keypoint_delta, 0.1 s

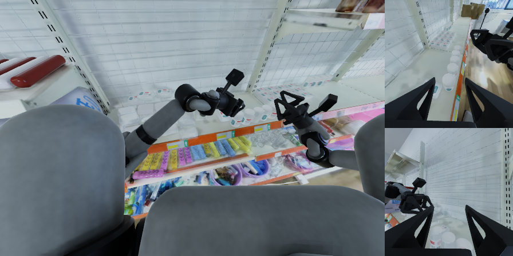R 336 251 401, -66 -49 57, 67 -3 75, 68. L 181 286 414, 80 39 46, 50 -1 -86, 63. Base. Camera 434, 0 72 69, 100 -1 0

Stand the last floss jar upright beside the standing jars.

done
